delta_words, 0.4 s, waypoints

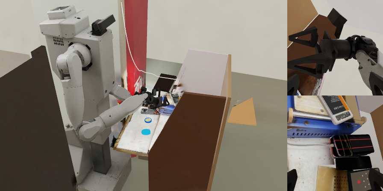R 139 1143 1549, 63 63 46, 78 -48 -41, 89. L 11 1143 1630, 47 -56 -68, -81 -58 -8, 89. Camera 1370, 0 56 83, 100 0 0

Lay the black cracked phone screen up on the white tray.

R right 99 down 12 away 92 tipaway 2 ccw 24 tipleft 18 close 1 L left 2 down 1 near 2 tipnear 1 tipleft 1
